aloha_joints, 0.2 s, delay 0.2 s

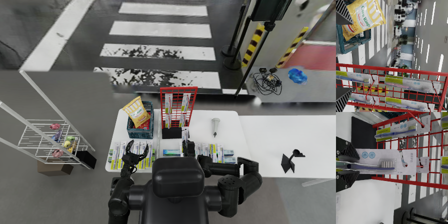R joints -46 -51 94 -122 -69 -8 -71, 436 -114 197, 85 5 -52, 5 -100 0, 21. L joints 37 11 8 -125 16 -4 -19, 406 219 289, 95 -31 -2, -31 -95 7, 106. Camera -89 33 1429, 54 0 -84, 1 -100 1
[0.640, 0.184, 0.139, -2.178, 0.276, -0.078, -0.325, 1.00, -0.802, -0.882, 1.644, -2.135, -1.199, -0.139, -1.233, 0.20]

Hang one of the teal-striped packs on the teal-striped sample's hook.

[0.640, 0.184, 0.139, -2.178, 0.276, -0.078, -0.325, 1.00, -0.806, -0.877, 1.637, -2.111, -1.207, -0.137, -1.219, 0.14]
